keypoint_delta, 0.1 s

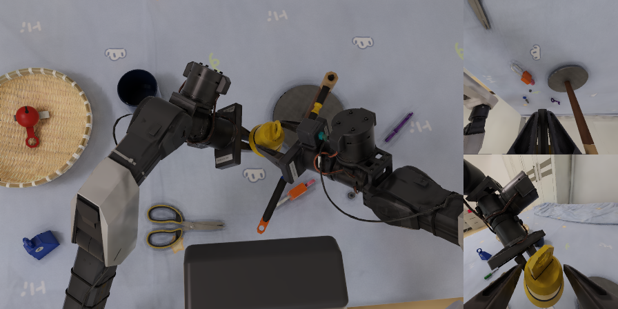R 72 751 213, -70 54 47, 64 19 74, 60. L 44 812 215, 71 71 -2, 1 2 100, 11. Camera 1002, 0 97 23, 100 0 0

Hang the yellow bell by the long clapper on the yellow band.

R524479486496497499502498505 L500500500500500489500500511
